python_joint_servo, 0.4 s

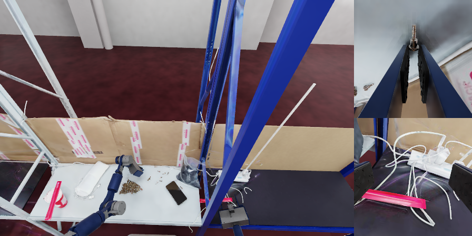R joints -138 69 119 -144 33 34 -15, 388 -400 127, 93 -1 -37, 10 -96 27, 86. L joints -137 -112 76 -45 8 73 -135, 632 195 16, 28 -32 -91, 75 66 0, 9. Camera -43 -56 1281, 70 -1 -71, 1 -100 2
right.servo_j([-2.407, 1.213, 2.085, -2.521, 0.576, 0.586, -0.255])
right.gripper.move(0.086)
left.servo_j([-2.399, -1.961, 1.325, -0.793, 0.138, 1.276, -2.356])
left.gripper.move(0.009)

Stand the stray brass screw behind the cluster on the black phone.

left.servo_j([-2.445, -1.978, 1.344, -0.784, 0.091, 1.469, -2.204])
left.gripper.move(0.003)
